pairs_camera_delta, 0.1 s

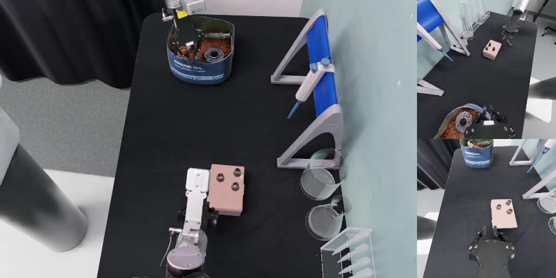R -19 156 824, 9 -28 96, 99 12 -6, 24. L -44 -215 951, 20 83 52, -92 35 -20, 10. Camera 888, 0 -48 -88

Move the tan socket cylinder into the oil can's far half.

R: position x=-3 y=+13 z=-7 rotation rx=-10.6 ry=-4.5 rz=-9.6 grip=-1 | L: position x=-8 y=-51 z=+22 rotation rx=+9.3 ry=-2.6 rz=+2.6 grip=-1
